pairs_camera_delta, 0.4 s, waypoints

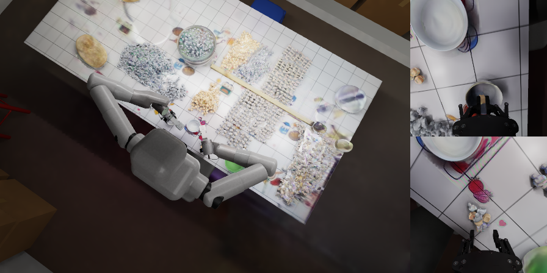R 7 91 1258, -3 11 99, 98 -20 5, 40. L -241 -126 1295, 6 16 99, -65 75 -9, 10. Camera 1303, 0 -13 -99

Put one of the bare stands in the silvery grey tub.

R: position x=+0 y=-1 z=+3 rotation rx=+0.2 ry=+0.4 rz=-0.3 grip=+1 | L: position x=-1 y=+1 z=+2 rotation rx=+0.0 ry=+0.1 rz=+0.3 grip=+12
